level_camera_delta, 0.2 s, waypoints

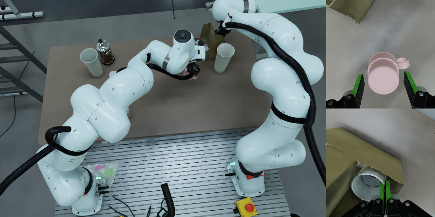R 293 1027 854, -8 99 -8, 82 11 57, 4. L 116 1075 687, 14 98 15, 72 0 -69, 70. Camera 1131, -2 92 40, 100 2 0

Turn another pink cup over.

R500511500500500500496 L501501500500500500499
